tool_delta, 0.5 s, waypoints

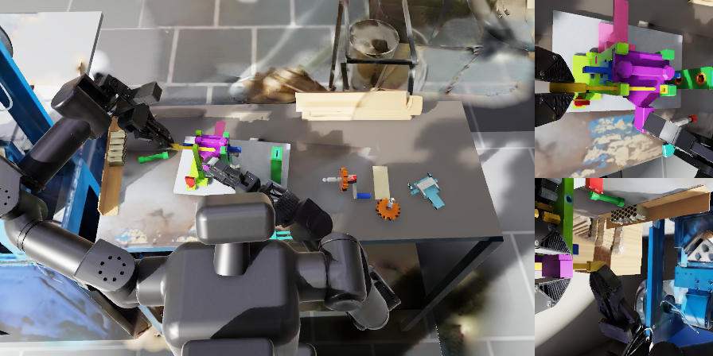R -168 1096 714, -82 -2 57, 1 -100 -4, 26. L -289 1079 775, 50 86 -5, -9 0 -100, 12. Camera 1276, 0 85 52, 100 0 0

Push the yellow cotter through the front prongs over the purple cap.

R500500500500500500486 L514500507500500500488
